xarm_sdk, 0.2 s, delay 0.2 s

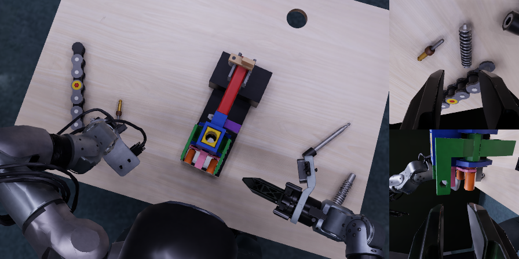R 193 -65 197, 14 97 -18, 3 -19 -98, 21. L 210 245 77, 18 20 -96, -84 53 -5, 30. Camera 112 11 1082, 16 5 -99, 32 -95 0
right.set_servo_cartesian([193.3, -65.3, 197.2, -100.6, -3.3, -7.4])
right.set_gripper_position(214)
left.set_servo_cartesian([209.8, 244.5, 76.8, -177.0, 15.3, -121.5])
left.set_gripper_position(316)

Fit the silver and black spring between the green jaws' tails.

right.set_servo_cartesian([193.2, -65.3, 197.3, -100.5, -3.3, -7.4])
right.set_gripper_position(219)
left.set_servo_cartesian([208.4, 256.1, 63.8, -176.8, 15.7, -118.1])
left.set_gripper_position(327)
